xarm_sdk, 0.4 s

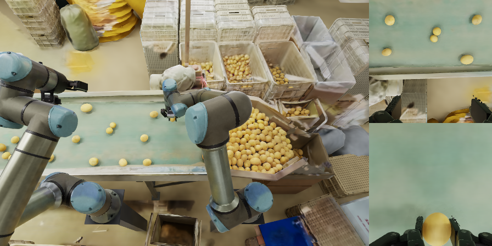R 524 27 56, -1 0 -100, 0 100 0, 36. L 374 399 508, 51 0 -86, 2 100 1, 88. Camera -177 -37 1145, 52 -1 -85, 0 -100 1
right.set_servo_cartesian([523.5, 26.9, 56.5, -180.0, -0.4, 180.0])
right.set_gripper_position(349)
left.set_servo_cartesian([374.0, 399.0, 508.5, 179.3, 30.5, 178.6])
left.set_gripper_position(850)

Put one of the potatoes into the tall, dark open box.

right.set_servo_cartesian([518.9, 31.4, 60.0, -180.0, -0.3, 180.0])
right.set_gripper_position(0)
